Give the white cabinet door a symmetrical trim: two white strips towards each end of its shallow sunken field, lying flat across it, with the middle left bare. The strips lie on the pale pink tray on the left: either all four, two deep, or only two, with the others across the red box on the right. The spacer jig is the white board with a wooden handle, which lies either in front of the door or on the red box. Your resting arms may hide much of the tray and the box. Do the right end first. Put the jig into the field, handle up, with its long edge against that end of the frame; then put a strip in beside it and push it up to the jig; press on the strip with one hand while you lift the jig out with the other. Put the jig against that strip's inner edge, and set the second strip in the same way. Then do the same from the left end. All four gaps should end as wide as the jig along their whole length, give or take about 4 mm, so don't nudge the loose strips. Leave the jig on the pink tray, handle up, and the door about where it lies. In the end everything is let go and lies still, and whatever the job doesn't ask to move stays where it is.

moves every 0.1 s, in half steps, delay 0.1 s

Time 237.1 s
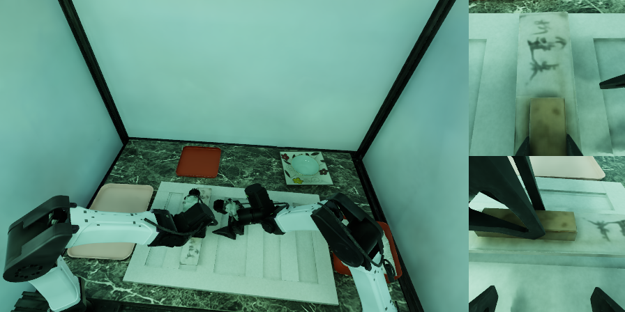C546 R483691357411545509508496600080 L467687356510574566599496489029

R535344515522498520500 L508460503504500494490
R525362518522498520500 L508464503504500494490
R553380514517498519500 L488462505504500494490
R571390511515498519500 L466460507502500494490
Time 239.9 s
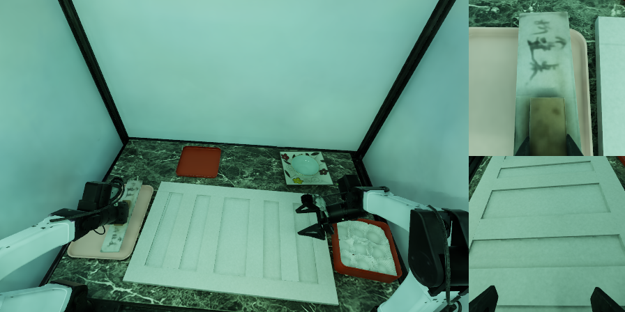C546 R552678349416554505511508599080 L400685364500578562600501499029

R500434520523498516500 L451526510506512500490
R498432524523500516500 L463524511506510500490
R498432526523500516500 L491528509506514498490
R496436524523500516500 L509528509508514497490
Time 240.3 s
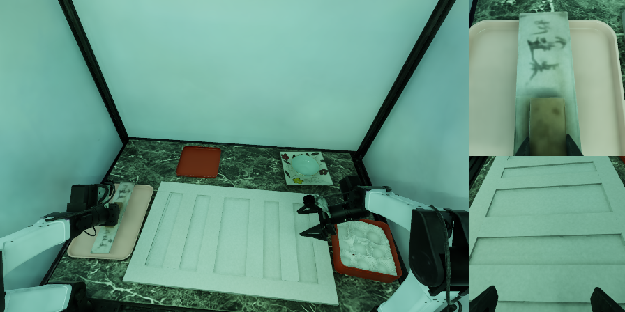C546 R553677348415553504509507599080 L392689365499579561600502499029

R497448518519502513500 L513530509508512495490
R501466510513502509500 L509528507508508495490
R500484506506502506500 L509518509510506495490
R500498506 L507510510510506497490
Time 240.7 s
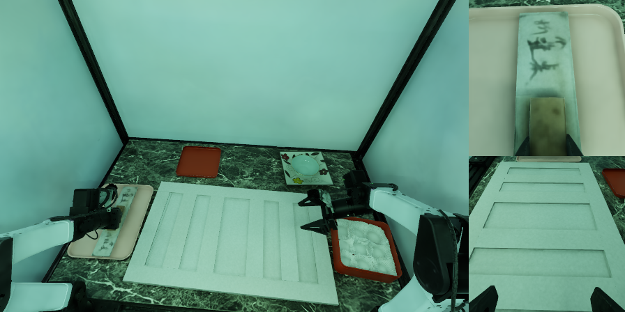C546 R552669350412547508509500600080 L392695364501580561600502495029

R500504504 L507506510510506497490
R500506502 L507508510510506497490
R500508502 L506512506508504495490
R500508500 L506514504506504496490
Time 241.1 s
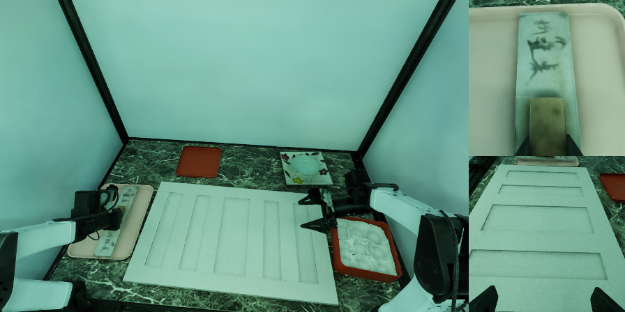C546 R552669351412546509509498600080 L392697365501578562600502495029

R502508498 L506512504506504496490
R502508496 L506506504506504496490
R502508496 L506504502506504496490
R500508496 L506504500504504496490
